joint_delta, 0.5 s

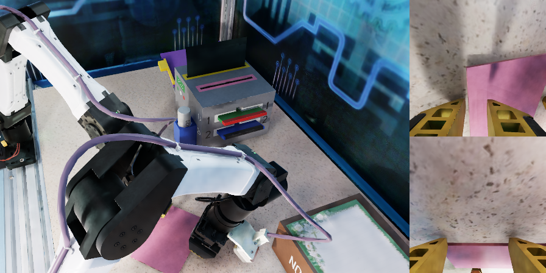R joints 14 124 90 -65 -20 62, 343 -158 14, -23 29 -93, -75 -66 -2, 55. L joints -55 116 76 -25 -2 -96, 269 -68 16, 26 -31 -92, 61 -68 40, 18. Camera 160 -514 658, 32 67 -67, 91 -41 3

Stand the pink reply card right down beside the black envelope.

R512509499508509499499 L499521525506499499501
